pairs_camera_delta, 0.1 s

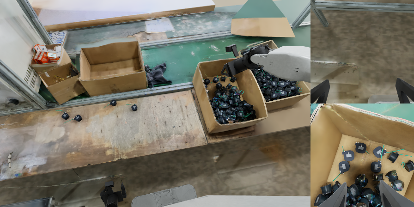R 372 -171 804, -21 8 97, 89 -39 23, 43. L -244 502 928, -14 -21 97, 98 -19 10, 89. Base. Head -12 58. Camera 837, -1 -51 -86

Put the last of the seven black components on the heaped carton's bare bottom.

R: position x=-9 y=+2 z=-1 rotation rx=+0.2 ry=+0.8 rz=+0.3 grip=+16 | L: position x=+0 y=+0 z=+0 | base forward=+0 left=+0 turn_left=+0.0
